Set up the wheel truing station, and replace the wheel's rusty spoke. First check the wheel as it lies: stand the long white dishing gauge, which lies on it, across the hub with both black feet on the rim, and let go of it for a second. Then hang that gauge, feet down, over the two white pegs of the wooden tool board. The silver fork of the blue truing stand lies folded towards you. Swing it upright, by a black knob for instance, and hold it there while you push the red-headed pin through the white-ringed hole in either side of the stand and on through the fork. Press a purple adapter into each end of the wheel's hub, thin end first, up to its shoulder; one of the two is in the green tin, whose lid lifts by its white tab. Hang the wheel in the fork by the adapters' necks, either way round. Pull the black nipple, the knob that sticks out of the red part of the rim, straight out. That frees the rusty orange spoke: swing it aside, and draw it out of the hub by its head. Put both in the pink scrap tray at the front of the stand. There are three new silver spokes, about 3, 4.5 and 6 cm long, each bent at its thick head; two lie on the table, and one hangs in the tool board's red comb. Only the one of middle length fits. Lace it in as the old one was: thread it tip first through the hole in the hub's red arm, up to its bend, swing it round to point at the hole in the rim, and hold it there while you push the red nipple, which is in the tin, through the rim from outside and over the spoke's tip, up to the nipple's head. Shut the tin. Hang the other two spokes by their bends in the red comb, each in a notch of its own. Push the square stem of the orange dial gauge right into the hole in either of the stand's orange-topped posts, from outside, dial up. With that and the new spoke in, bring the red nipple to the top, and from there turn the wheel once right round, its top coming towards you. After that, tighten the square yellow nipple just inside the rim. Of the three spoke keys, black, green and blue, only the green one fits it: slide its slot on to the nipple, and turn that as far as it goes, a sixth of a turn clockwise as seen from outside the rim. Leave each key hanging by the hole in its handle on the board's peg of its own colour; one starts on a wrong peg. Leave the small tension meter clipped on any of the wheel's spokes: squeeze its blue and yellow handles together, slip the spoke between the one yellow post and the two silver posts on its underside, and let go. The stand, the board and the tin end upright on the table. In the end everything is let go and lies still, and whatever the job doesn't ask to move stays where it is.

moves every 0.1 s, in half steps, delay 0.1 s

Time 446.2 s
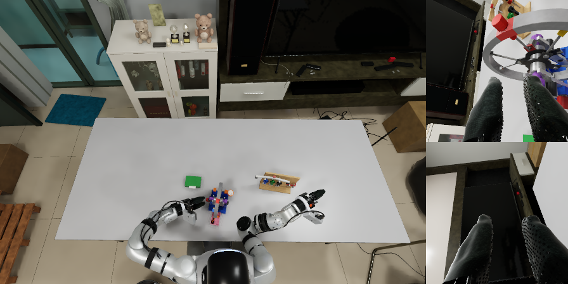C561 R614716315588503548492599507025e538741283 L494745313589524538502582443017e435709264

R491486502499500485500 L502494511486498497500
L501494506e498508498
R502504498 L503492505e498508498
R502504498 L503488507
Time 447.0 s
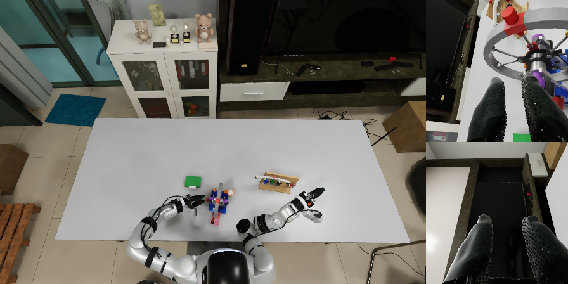C561 R612713316587495548502600507025e538744282 L494745315589527537504577436015e436709265

hold
hold
hold
hold
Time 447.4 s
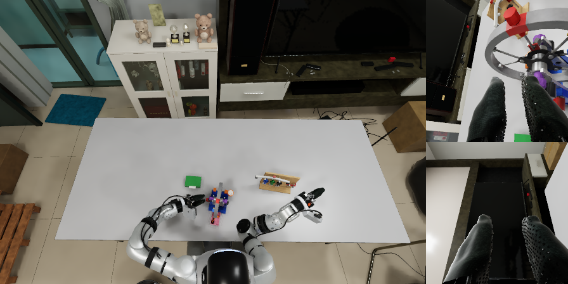C561 R613713315587495548502600506025e538744282 L494744315589526538504577436015e436709265

hold
L499498506485500501485
L500496510473500502485
L498504516463498500500
L496518518461496501500
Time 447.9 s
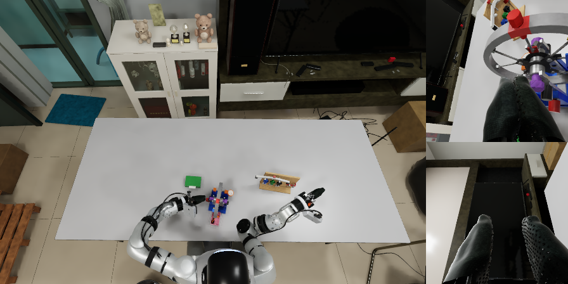C561 R613714315587495548502600506025e538744282 L494744316589530534503570429000e436709266

L496542520461496501500
L496554520465496502500
L492548517475496501500
L491542512481496502500
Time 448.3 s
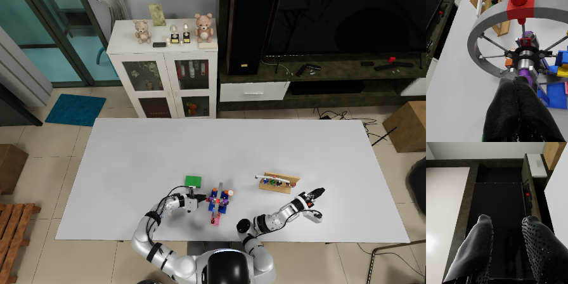C561 R613714315587495548502600506025e538744282 L495751318589538526503552415000e439711271

L492534510487498501500
L494532509489498502500
L494528507491498502500
L495522505493498503500
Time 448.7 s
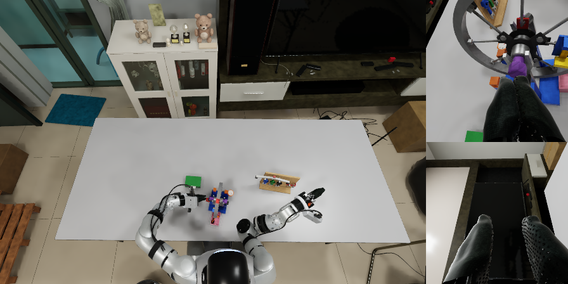C561 R613714315587495548502600506025e538744282 L494757319588540524504544410000e441715273

L497520503494500501500
L495518505494500501500
L497518505494500501500
L495516505
